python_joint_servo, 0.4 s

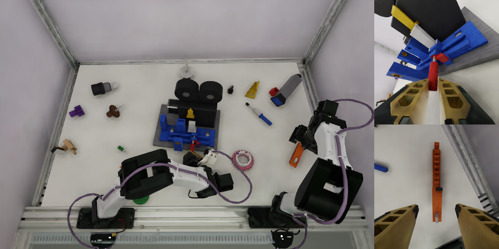R joints -25 78 53 -50 3 7, 245 -428 94, 20 -15 -97, -54 -84 2, 63. L joints -77 125 71 -41 -70 -46, 234 -3 43, 91 24 -34, -8 -70 -71, 16. Camera -159 -4 966, 49 2 -87, 0 -100 -2
right.servo_j([-0.442, 1.366, 0.928, -0.876, 0.050, 0.120])
right.gripper.move(0.063)
left.servo_j([-1.342, 2.178, 1.241, -0.712, -1.224, -0.797])
left.gripper.move(0.016)

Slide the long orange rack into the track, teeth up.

left.servo_j([-1.333, 2.113, 1.187, -0.554, -1.133, -0.795])
left.gripper.move(0.000)
